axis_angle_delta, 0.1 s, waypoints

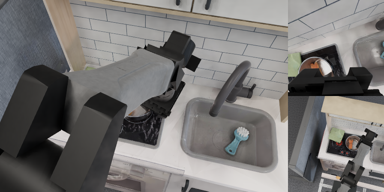R 388 -80 98, 37 4 -93, -27 -95 -14, 29. Camera 77 -130 648, 54 13 -83, 23 -97 0

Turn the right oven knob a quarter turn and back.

position: 0.4 -0.1 1.0; rotation: -0.33 -0.93 -0.13 2.8; gripper: 2.8
